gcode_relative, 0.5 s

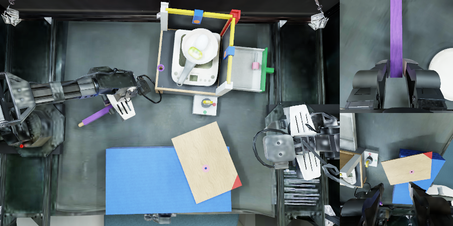R -33 -256 297, -6 32 -95, -99 -15 1, 45. L 72 203 54, -24 42 -87, 87 50 0, 18. Camera -4 5 848, 8 -2 -100, 0 -100 2

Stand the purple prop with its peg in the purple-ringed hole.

T2 G91 G1 X20.6 Y-18.7 Z32.8 A-17.0 B-10.6 C4.3 S0.0
